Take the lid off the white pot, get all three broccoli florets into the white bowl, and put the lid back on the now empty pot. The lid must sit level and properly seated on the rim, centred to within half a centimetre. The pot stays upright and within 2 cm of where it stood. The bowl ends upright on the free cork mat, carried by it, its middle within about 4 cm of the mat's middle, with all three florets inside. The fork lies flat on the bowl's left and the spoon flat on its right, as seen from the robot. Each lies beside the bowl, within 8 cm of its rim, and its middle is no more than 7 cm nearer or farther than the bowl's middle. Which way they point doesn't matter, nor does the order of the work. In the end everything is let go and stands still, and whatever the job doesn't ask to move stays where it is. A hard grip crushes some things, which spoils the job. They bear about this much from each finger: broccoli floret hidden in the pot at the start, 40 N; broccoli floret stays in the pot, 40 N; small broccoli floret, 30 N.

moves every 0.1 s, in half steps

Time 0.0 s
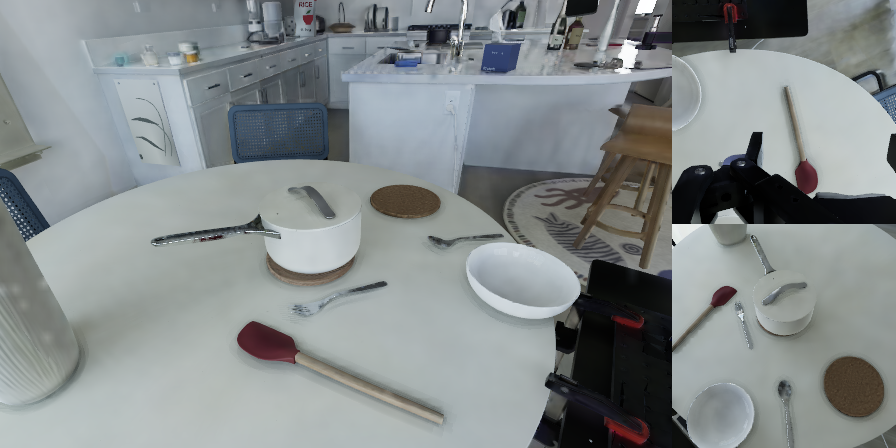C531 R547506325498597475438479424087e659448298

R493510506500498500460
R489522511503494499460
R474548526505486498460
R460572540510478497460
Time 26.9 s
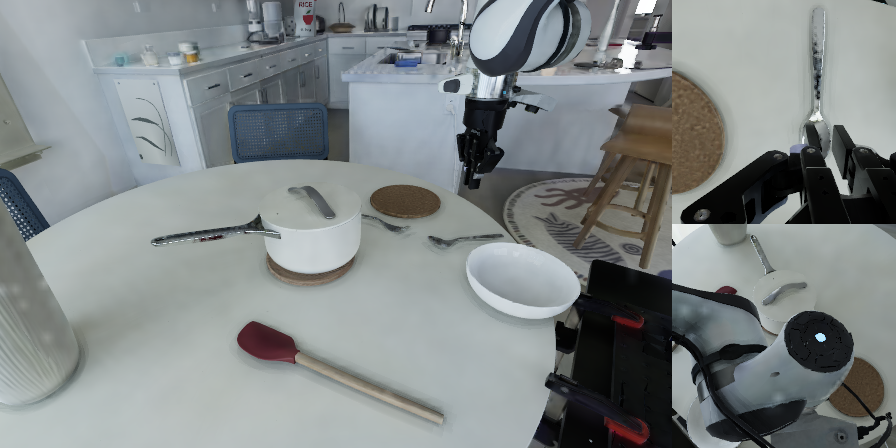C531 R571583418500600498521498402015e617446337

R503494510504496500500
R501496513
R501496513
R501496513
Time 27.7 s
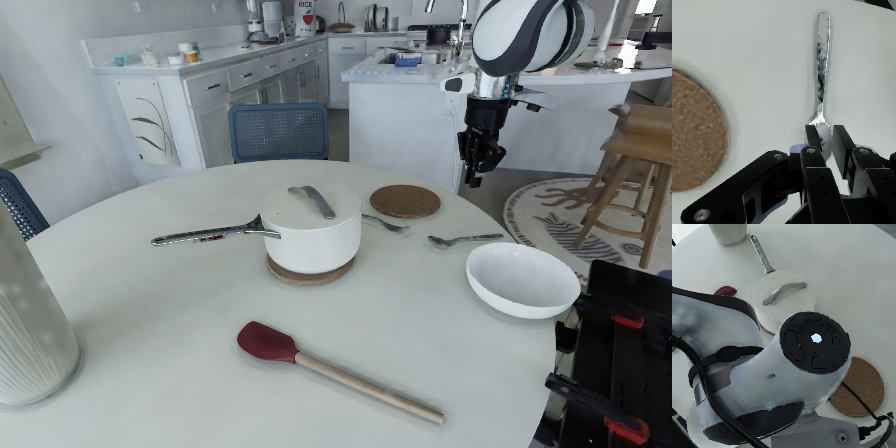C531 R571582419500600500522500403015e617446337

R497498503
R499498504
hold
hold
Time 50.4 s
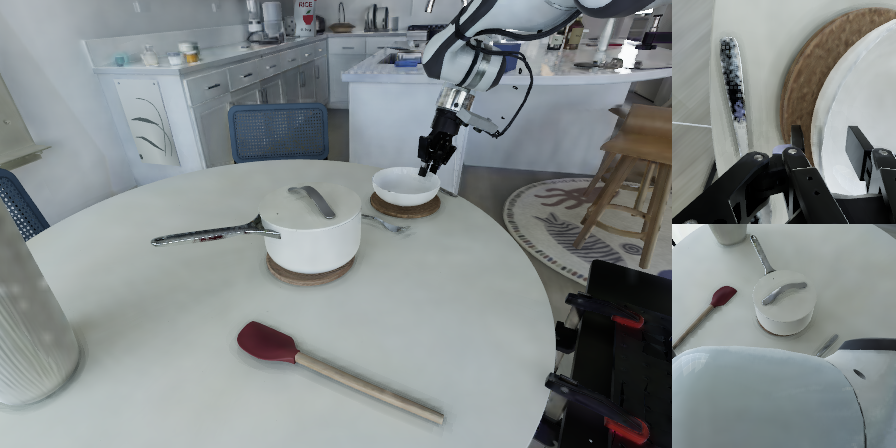C531 R560602476470593478425463445036e602491382

R505510498
R504508500
R504506501
R503506503
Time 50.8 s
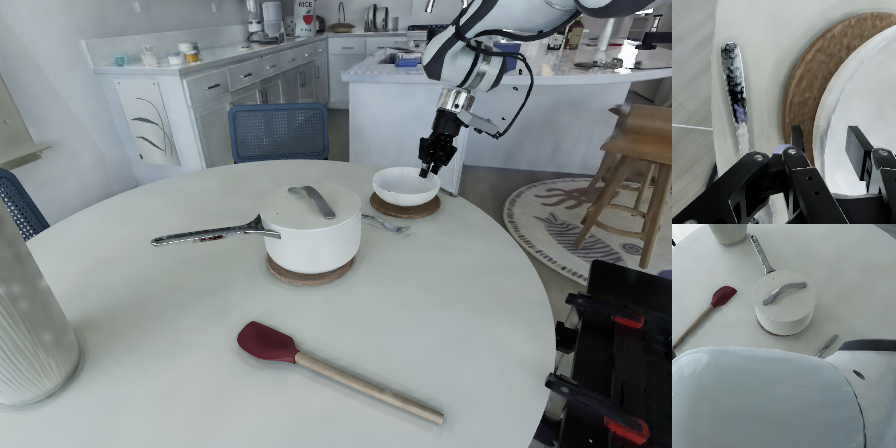C531 R561603475471593478425463445036e602491382

R501504503
R501488503
R499472502
R496434500503500499500
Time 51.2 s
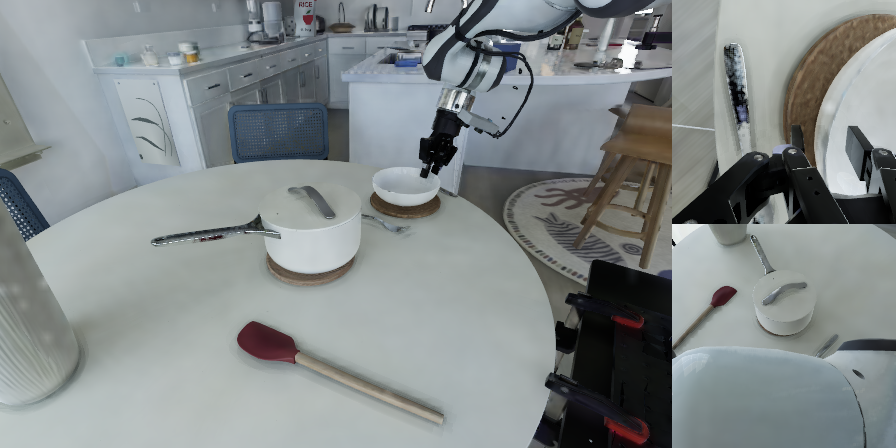C531 R561602475472593478425464444036e602490382

R493394497
R468366472504502495500
R446352446506502491500
R414376408507504488500
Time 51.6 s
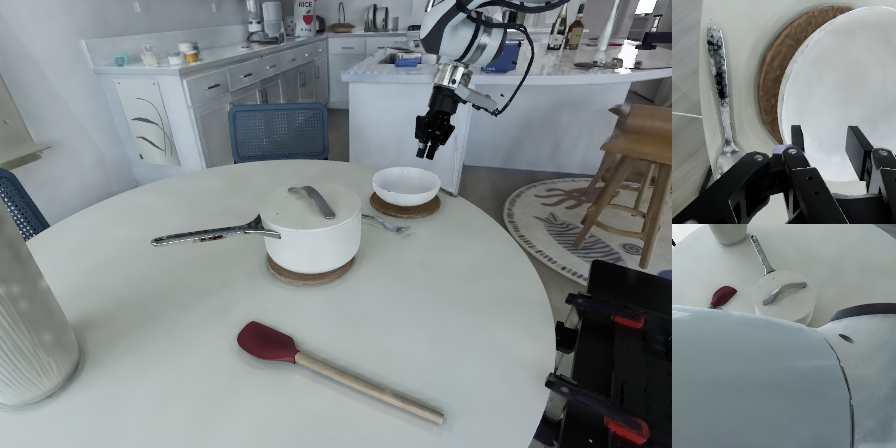C531 R556586474474594481425467443036e601482377

R392404377508504486500
R383430361508504484500
R383448361511504483500
R386452364513506484500
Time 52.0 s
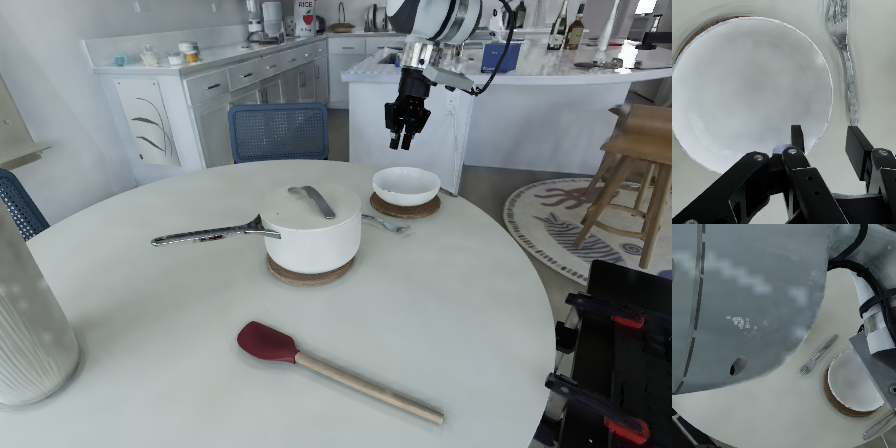C531 R535575455482597484423476441036e594470363

R390452370515506484500
R391448373517506485500
R390448377517506485500
R389446379516506487500
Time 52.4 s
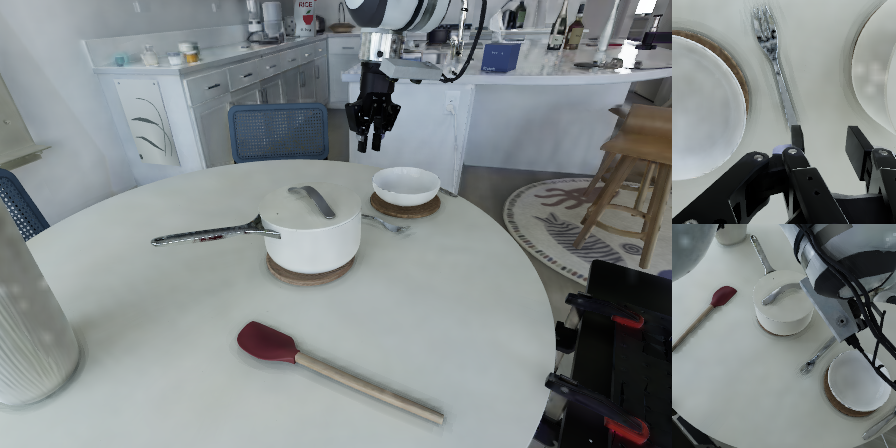C531 R518570438490599489422485440036e590464352

R386448382516506487500
R387448389513506488500
R386450390513506488500
R397454407510506491500
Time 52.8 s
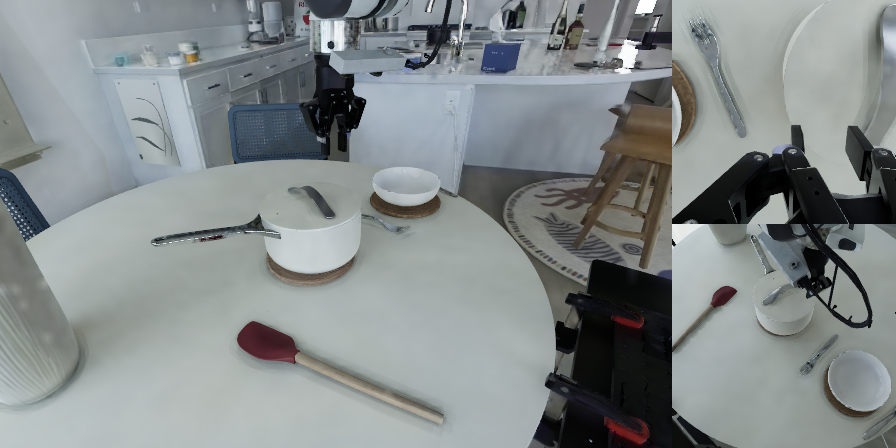C531 R497563416497600497421496439036e585462341

R408456423507506492500
R432464449504506495500
R450474469502506494500
R469486492501504496500
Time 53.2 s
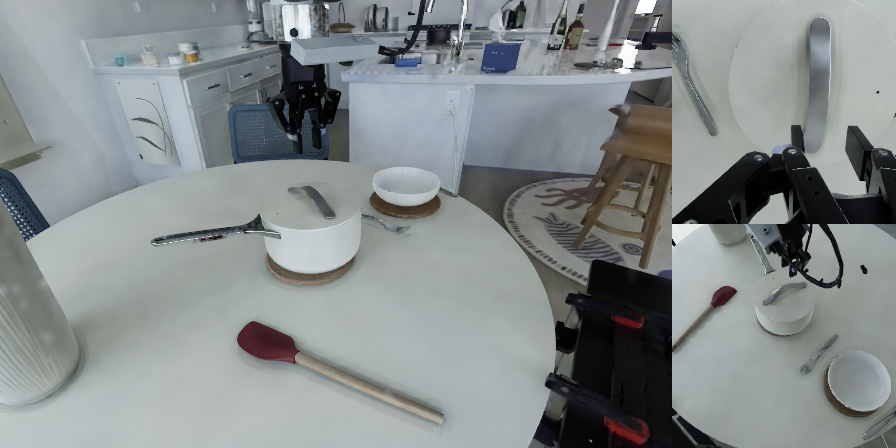C531 R488558406500600500420499440036e583462337

R480494503
R486498509
R490500509
R490498509
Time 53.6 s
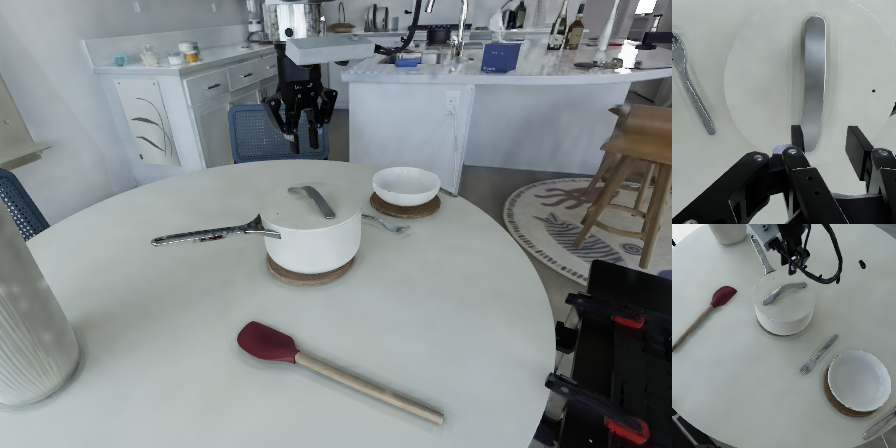C531 R487558406500600500420500440036e582463337

R491496507
R493496508
R495498507
R498500506
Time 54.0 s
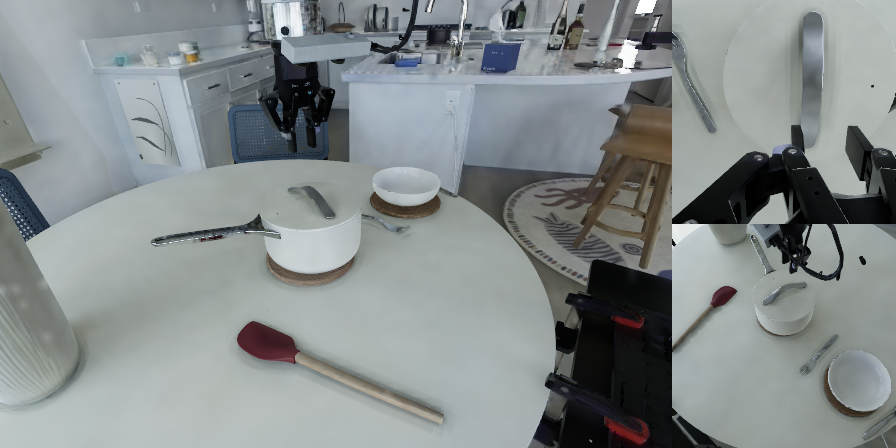C531 R485557406501600500420500441036e581464338

hold
hold
hold
hold
hold
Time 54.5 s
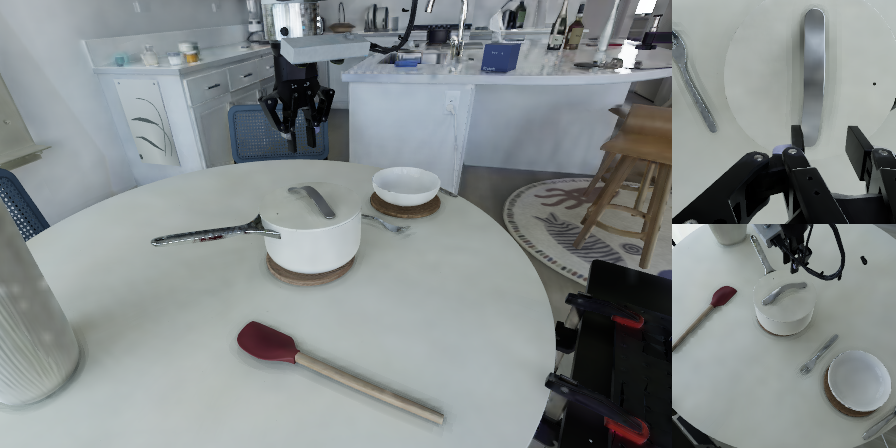C531 R485557407501600500419501441036e581464338

R502510494500500500512
R506520491500500500512
R510548487500500500510
R514574480
